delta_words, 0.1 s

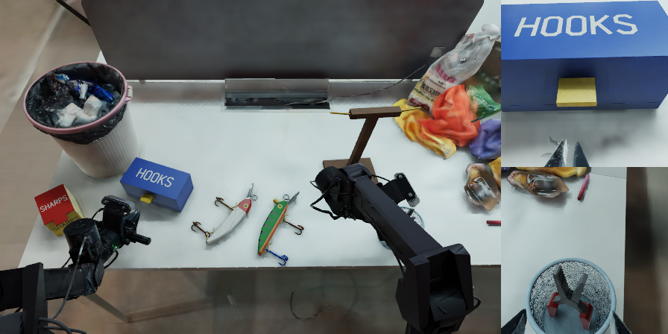R 351 719 361, 85 51 12, 15 -2 -99, 52. L -299 815 407, 29 44 85, 95 -1 -32, 4. Camera 867, 1 82 57, 100 -1 0

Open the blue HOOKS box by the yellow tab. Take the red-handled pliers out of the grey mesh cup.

R up 1 tipaway 0 close 1 L right 0 close 1
